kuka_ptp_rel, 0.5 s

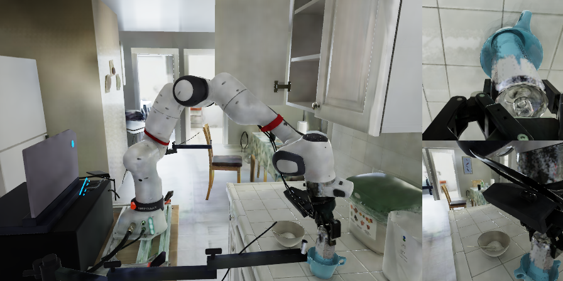R joints -18 27 -14 -107 21 142 -46, 596 -336 135, 21 0 -98, -1 100 0, 58. Camera 130 -1042 646, 12 96 -24, 99 -12 0

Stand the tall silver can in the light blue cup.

PTP_REL {A1 0.03, A2 0.01, A3 -0.06, A4 -0.04, A5 0.17, A6 0.18, A7 -0.07}
GRIP(84.0)
